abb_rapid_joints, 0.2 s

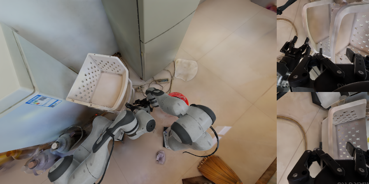R joints 30 8 11 -149 96 128 -43, 249 120 130, -27 82 -50, 14 55 82, 66. L joints -23 -58 -41 -154 7 97 -25, 203 138 351, 41 52 -75, 21 75 63, 66. Camera 71 -5 1137, 31 11 -94, 12 -99 -7
T_ROB_R: MoveAbsJ [30.0,7.5,10.7,-148.7,96.3,127.7,-43.4], vmax, fine, tool0;
T_ROB_R: g_MoveTo 66.0;
T_ROB_L: MoveAbsJ [-23.3,-58.2,-40.7,-154.2,7.2,97.0,-25.4], vmax, fine, tool0;
T_ROB_L: g_MoveTo 66.2;

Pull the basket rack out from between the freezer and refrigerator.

T_ROB_R: MoveAbsJ [29.3,6.0,10.1,-149.6,94.8,126.9,-42.6], vmax, fine, tool0;
T_ROB_R: g_MoveTo 65.8;
T_ROB_L: MoveAbsJ [-22.8,-57.2,-41.3,-152.5,7.0,96.2,-25.9], vmax, fine, tool0;
T_ROB_L: g_MoveTo 66.1;
